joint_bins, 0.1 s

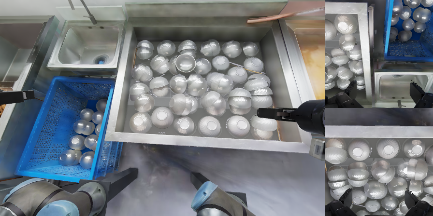R joints 57 -122 120 -106 -81 -30, 383 -367 313, 33 -1 -95, 2 100 0, 87. L joints 73 -127 113 -105 -82 -15, 376 389 413, 48 0 -87, 0 100 0, 87. Camera 250 -44 726, 31 7 -95, 6 -100 -5

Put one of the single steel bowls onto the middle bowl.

137 139 133 119 123 135 255 128 128 128 128 128 128 255
